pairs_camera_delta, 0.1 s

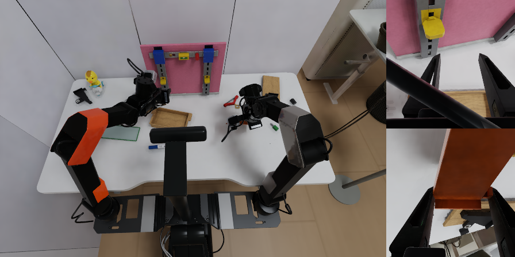R 244 -45 883, 9 8 99, -29 -95 11, 55. L -120 -165 844, 34 -49 80, 94 13 -31, 42. Camera 806, -1 -49 -87

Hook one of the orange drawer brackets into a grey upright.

R: position x=-61 y=-34 z=+6 rotation rx=+10.8 ry=-18.3 rz=+3.4 grip=-13 | L: position x=+55 y=+17 z=+24 rotation rx=-0.8 ry=+5.9 rz=+5.1 grip=+1
